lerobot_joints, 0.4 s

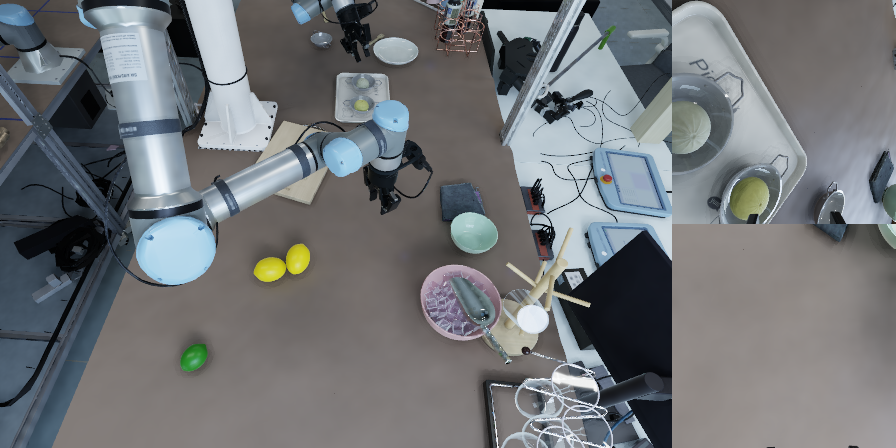R joints 59 -82 108 -88 126 8, 501 -473 161, 2 1 -100, 54 -84 0, 52. L joints -32 -97 -105 -154 -97 -130, 443 214 169, 42 -58 -70, 63 -37 69, 48. Camera 413 -1129 1003, -3 57 -82, 100 6 1
{"right_j1.pos": 59.2, "right_j2.pos": -81.9, "right_j3.pos": 107.6, "right_j4.pos": -87.6, "right_j5.pos": 125.7, "right_j6.pos": 8.3, "right_grip.pos": 59, "left_j1.pos": -32.5, "left_j2.pos": -96.9, "left_j3.pos": -105.5, "left_j4.pos": -154.3, "left_j5.pos": -96.8, "left_j6.pos": -130.0, "left_grip.pos": 55}

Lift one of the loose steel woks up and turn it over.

{"right_j1.pos": 47.9, "right_j2.pos": -67.9, "right_j3.pos": 102.7, "right_j4.pos": -91.2, "right_j5.pos": 120.3, "right_j6.pos": 2.7, "right_grip.pos": 59, "left_j1.pos": -34.4, "left_j2.pos": -99.0, "left_j3.pos": -96.2, "left_j4.pos": -181.4, "left_j5.pos": -101.0, "left_j6.pos": -175.6, "left_grip.pos": 55}
